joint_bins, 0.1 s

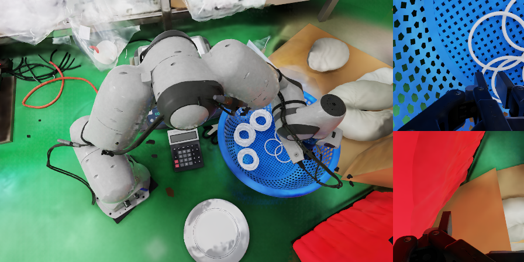R joints -4 -63 -6 -160 -3 126 -9, 348 -361 399, 48 -2 -88, -1 100 -3, 89. L joints -13 33 -22 -109 14 145 -18, 530 -74 68, 3 -10 -99, 44 89 -8, 20. Camera 55 3 963, 26 27 -93, 71 -71 0

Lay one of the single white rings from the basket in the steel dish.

128 128 128 128 128 128 128 255 128 128 128 128 128 128 128 59
